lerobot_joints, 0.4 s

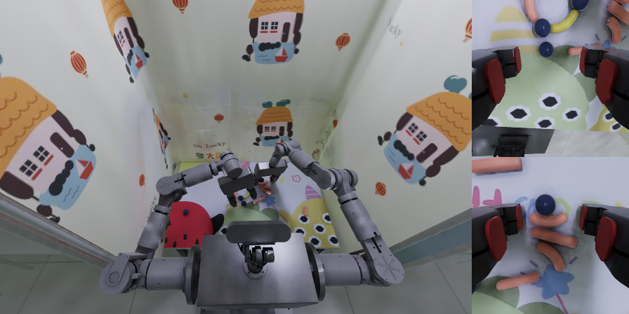R joints 7 101 109 26 -21 57 12, 615 -148 26, 24 4 -97, 14 -99 -1, 106. L joints -14 105 2 -54 -105 82 -86, 447 -2 86, 6 -20 -98, 23 -95 21, 106. Camera -124 56 1162, 65 -1 -76, -2 -100 0
{"right_j1.pos": 6.7, "right_j2.pos": 101.4, "right_j3.pos": 108.7, "right_j4.pos": 26.4, "right_j5.pos": -20.8, "right_j6.pos": 57.3, "right_j7.pos": 12.0, "right_grip.pos": 100, "left_j1.pos": -13.8, "left_j2.pos": 104.9, "left_j3.pos": 1.7, "left_j4.pos": -53.8, "left_j5.pos": -104.9, "left_j6.pos": 82.1, "left_j7.pos": -85.6, "left_grip.pos": 100}

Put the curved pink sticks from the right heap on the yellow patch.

{"right_j1.pos": 6.5, "right_j2.pos": 101.6, "right_j3.pos": 108.5, "right_j4.pos": 26.4, "right_j5.pos": -21.0, "right_j6.pos": 56.9, "right_j7.pos": 12.1, "right_grip.pos": 100, "left_j1.pos": -13.8, "left_j2.pos": 104.9, "left_j3.pos": 1.7, "left_j4.pos": -53.8, "left_j5.pos": -104.9, "left_j6.pos": 82.1, "left_j7.pos": -85.6, "left_grip.pos": 100}
